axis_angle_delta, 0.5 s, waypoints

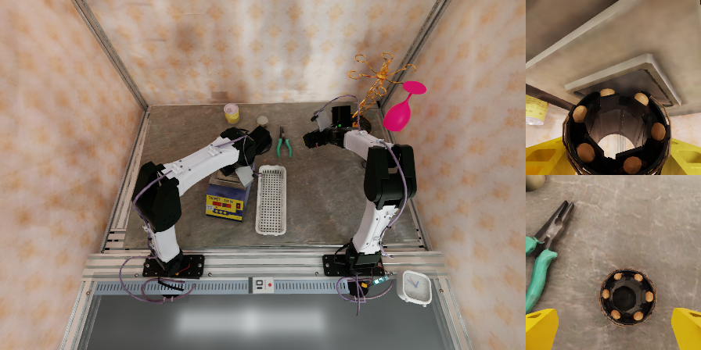R 502 -218 83, 60 33 -73, 48 -88 0, 77. L 332 121 148, 43 37 -82, -70 72 -4, 49. Camera -115 3 852, 49 0 -87, 0 -100 0

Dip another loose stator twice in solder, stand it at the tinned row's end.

right position: 2.2 0.0 -2.7; rotation: -0.25 0.94 0.23 2.1; gripper: 7.8
left position: -0.3 0.0 -0.2; rotation: -0.16 0.91 0.38 0.5; gripper: 0.6
